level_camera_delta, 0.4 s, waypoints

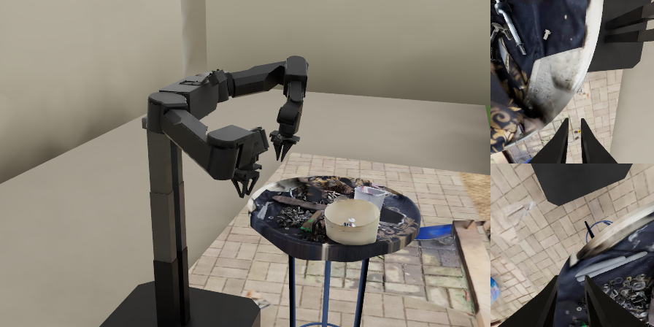R -2 703 1647, -1 100 0, 64 0 77, 27. L 130 680 1923, -18 98 0, -92 -17 36, 13. Base. Camera 790, 0 34 94, 100 0 0

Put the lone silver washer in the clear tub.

R500500500500500500501 L499501501500499500501 B520501500
